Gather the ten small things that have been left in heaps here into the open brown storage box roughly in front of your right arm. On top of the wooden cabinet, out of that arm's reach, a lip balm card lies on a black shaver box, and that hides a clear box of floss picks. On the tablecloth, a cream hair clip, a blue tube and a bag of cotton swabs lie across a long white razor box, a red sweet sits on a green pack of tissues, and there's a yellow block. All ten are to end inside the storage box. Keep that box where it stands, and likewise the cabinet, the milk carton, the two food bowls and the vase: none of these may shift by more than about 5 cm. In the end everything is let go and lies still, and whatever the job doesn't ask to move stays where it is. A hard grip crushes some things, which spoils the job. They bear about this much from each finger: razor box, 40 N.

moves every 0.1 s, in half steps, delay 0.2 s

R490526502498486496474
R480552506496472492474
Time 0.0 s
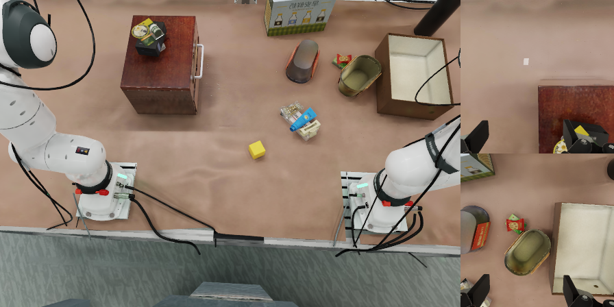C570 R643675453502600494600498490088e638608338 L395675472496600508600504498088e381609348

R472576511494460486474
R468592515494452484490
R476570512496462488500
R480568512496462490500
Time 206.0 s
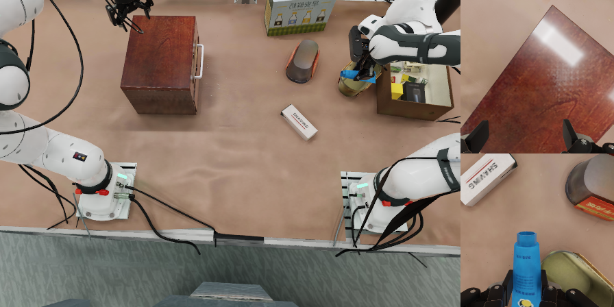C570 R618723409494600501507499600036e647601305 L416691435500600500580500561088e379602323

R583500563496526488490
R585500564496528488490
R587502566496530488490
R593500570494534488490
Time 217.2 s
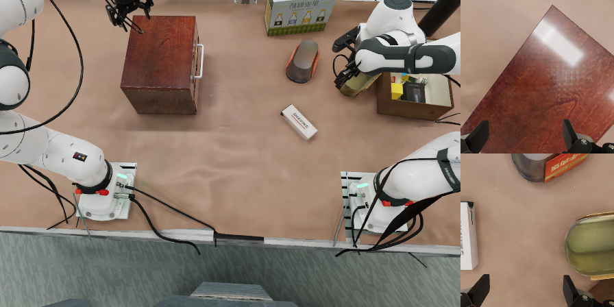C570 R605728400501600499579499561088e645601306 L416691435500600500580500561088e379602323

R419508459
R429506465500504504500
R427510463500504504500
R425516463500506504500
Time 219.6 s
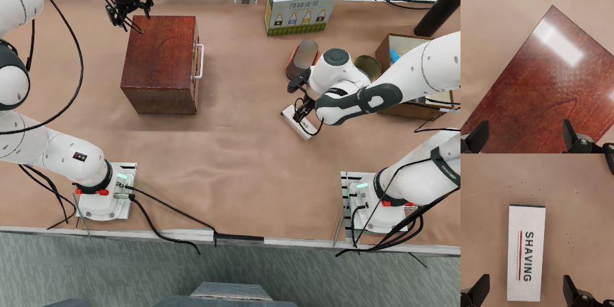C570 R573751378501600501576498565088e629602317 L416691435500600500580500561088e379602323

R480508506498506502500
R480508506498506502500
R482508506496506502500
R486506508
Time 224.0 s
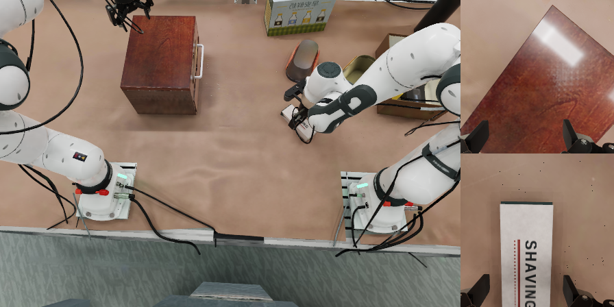C570 R571766378500600500578500562088e617607329 L416691435500600500580500561088e379602323

R494518506
R496512502
hold
hold
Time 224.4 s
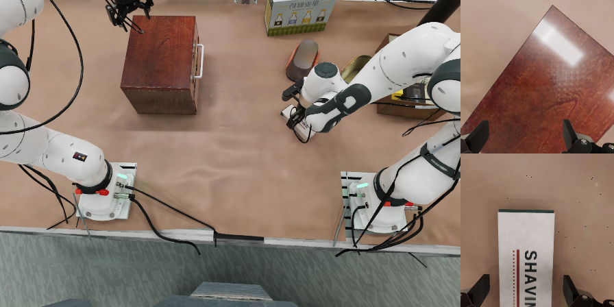C570 R570769379500600499578500562088e615609331 L416691435500600500580500561088e379602323

R500492498
R502492498
R502492498
R502492498
R502492498
R502492498
R502492496
R502494496
R504496496
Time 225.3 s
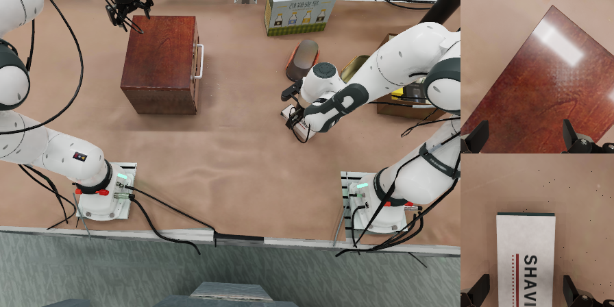C570 R570769380500600500578500562088e614609332 L416691435500600500580500561088e379602323

R504498494
R506500492
R504500494
R504500496
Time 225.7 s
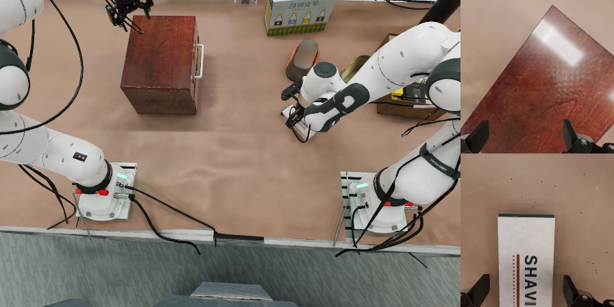C570 R570769380500600500578500562088e615609332 L416691435500600500580500561088e379602323

hold
hold
hold
R500500500500500500460
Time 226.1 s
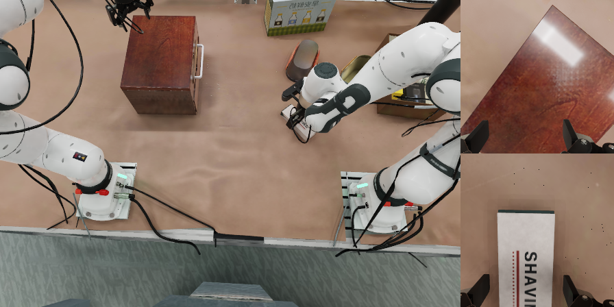C570 R570769379500600500578500562088e615609331 L416691435500600500580500561088e379602323

R500500500500500500460
R500500500500500500460
R500500500500500500460
R500500500500500500460
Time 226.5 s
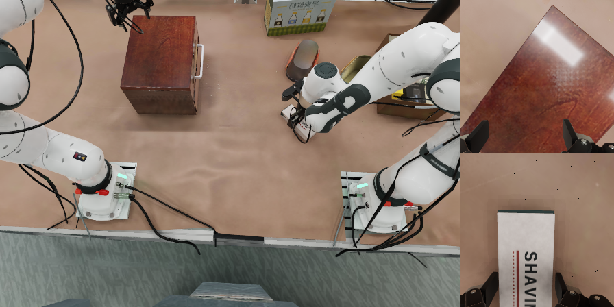C570 R570769379500600500578500562057e615609331 L416691435500600500580500561088e379602323

R500500500500500500460
R498500500500500500460
hold
hold
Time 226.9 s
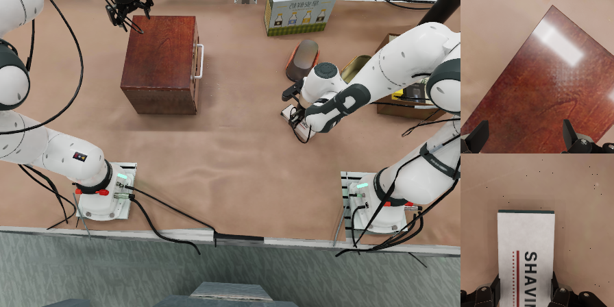C570 R570769379500600500578500562057e616608330 L416691435500600500580500561088e379602323

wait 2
R502468502500504500490
R504436502500506500490
R528398509502514500490
R550368519502520500490
R584366524504526500490
R611374530504528502490
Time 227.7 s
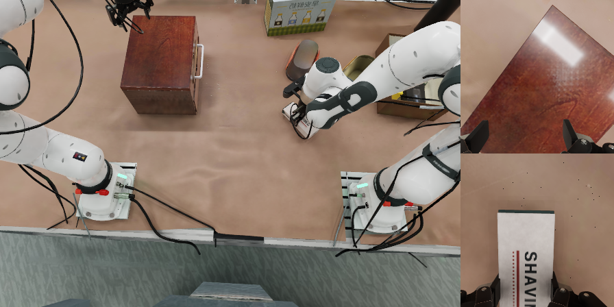C570 R572759380501600498580501560057e623605324 L416691435500600500580500561088e379602323

R619402530506526500490
R617428530506522498490
R607446530506516498490
R580466527504512496490
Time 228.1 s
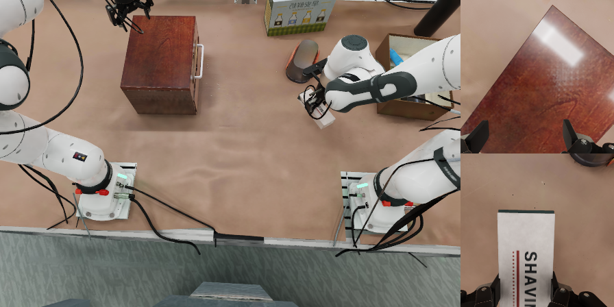C570 R586742383499600498587502548057e638601310 L416691435500600500580500561088e379602323

R581470529504510496490
R587470532504512496490
R597466538506512496490
R585470534506510496490
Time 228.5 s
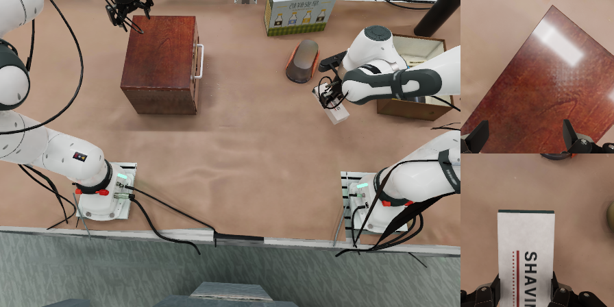C570 R597737385498600497590503542057e645601303 L416691435500600500580500561088e379602323

R589470534506510494490
R593470532506512494490
R603468536506514494490
R589472532504510494490
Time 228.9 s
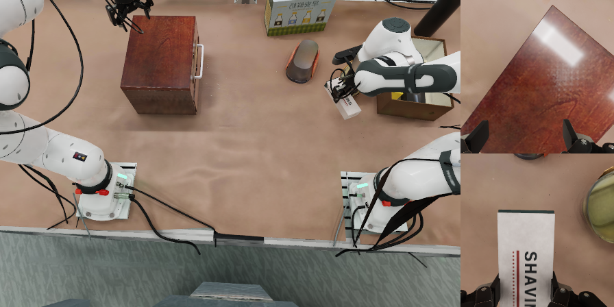C570 R607734389498600498593503537057e648602299 L416691435500600500580500561088e379602323

R591472534504510494490
R595472536504512494490
R605470542504514494490
R593472540504512494490
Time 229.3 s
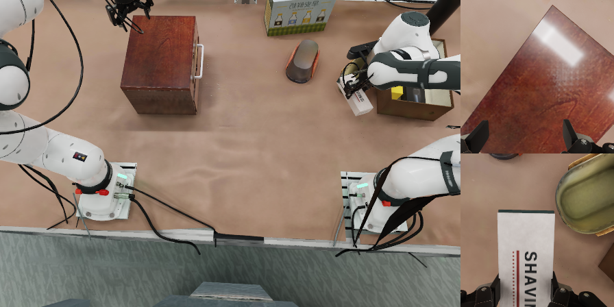C570 R619731392497600498595504531057e650603295 L416691435500600500580500561088e379602323

R597472542504512492490
R601472542504512492490
R611470544504514490490
R597474538504512492490
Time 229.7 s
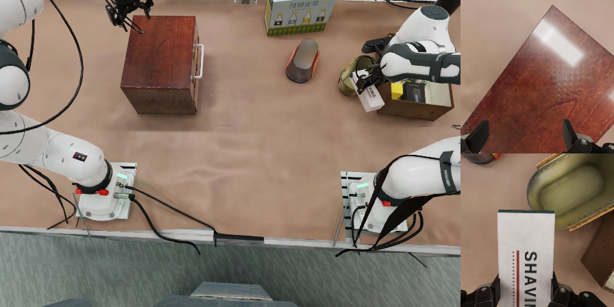C570 R629728395496600498597504525057e650603294 L416691435500600500580500561088e379602323

R601474538502512492490
R605476540502512490490
R617476542502514490490
R603482538502512490490
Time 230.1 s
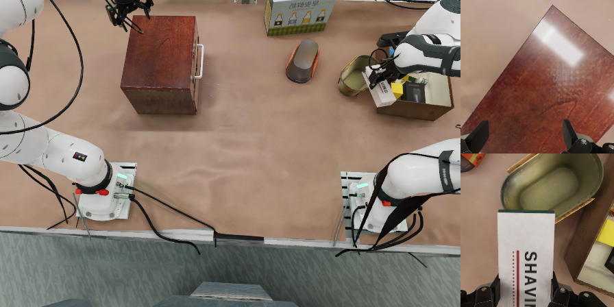C570 R640725398495600499598505519057e651603293 L416691435500600500580500561088e379602323

R607486540500512490490
R613490542498512488490
R623492546498514486490
R611496542496512486490
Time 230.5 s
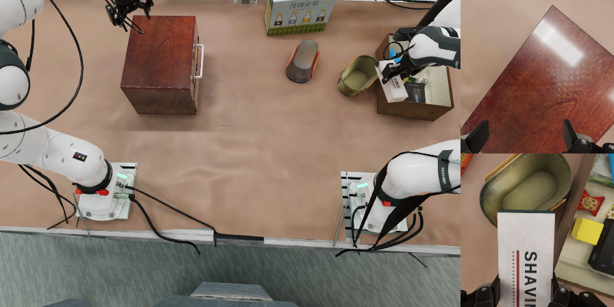C570 R652722401494600502599506513057e651603293 L416691435500600500580500561088e379602323

R615500542496512486490
R619504542496514486490
R627504544496516488490
R611504540496512488490
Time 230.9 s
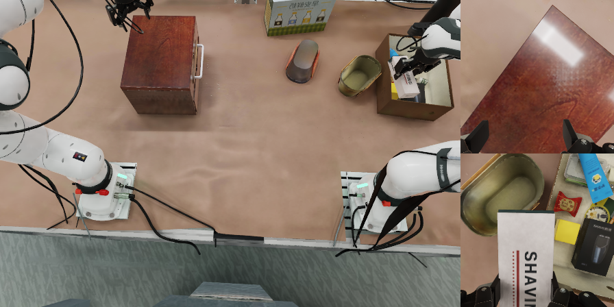C570 R661721404495600502600505507057e651603296 L416691435500600500580500561088e379602323

R613510542496512488490
R613516544496514490490
R621520546496516490490
R607520542496514490490
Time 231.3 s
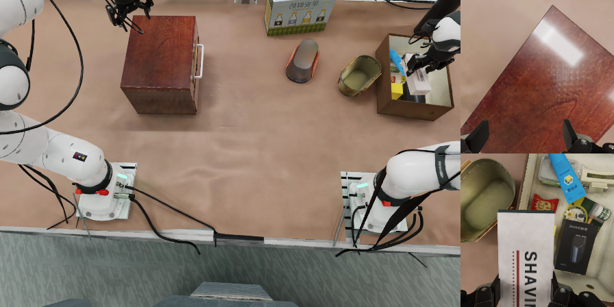C570 R673721407496600502600504502057e650602302 L416691435500600500580500561088e379602323

R607534542496514490490
R605548544498516490490
R611560546498516490490
R599552538498514488490
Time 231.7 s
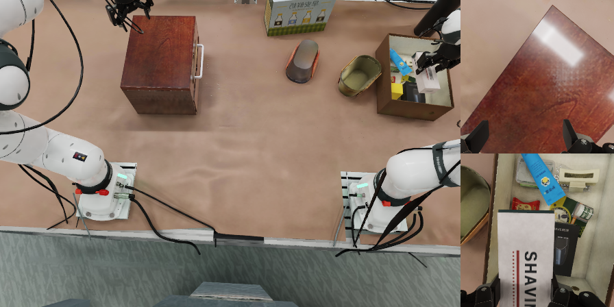C570 R685725411495600501600505494057e649602312 L416691435500600500580500561088e379602323

R585568532496512488490
R567580529496510488490
R558592525498510490490
R556580521498508490490
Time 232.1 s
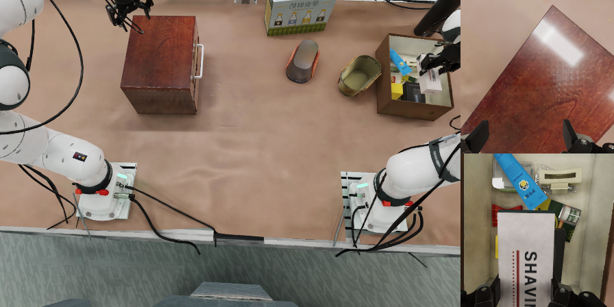C570 R691732413495600501599505489057e648603322 L416691435500600500580500561088e379602323

R552576517496506488490
R548568515498504488490
R542558517498502490490
R538552517500502492490
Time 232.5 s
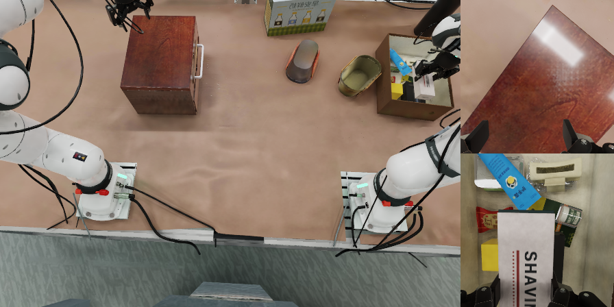C570 R693743414496600500599504486057e646606332 L416691435500600500580500561088e379602323

R538546515500500492490
R540540515500500490490
R538536513498500490490
R536532513500502492490
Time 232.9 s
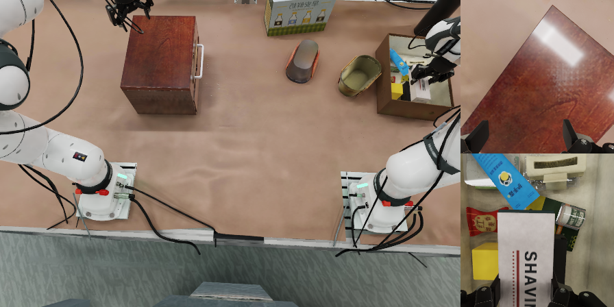C570 R693749414496600500599504486056e645608337 L416691435500600500580500561088e379602323

R536532513500502492490
R536532511500500492490
R536530511500500492490
R536526511500500492490
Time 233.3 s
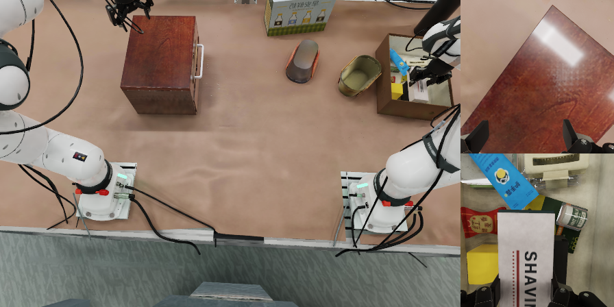C570 R693751414496600500599504486056e645609339 L416691435500600500580500561088e379602323

R536520511500500492490
R534516511500500492490
R534514511500500492490
R534514513500502492490
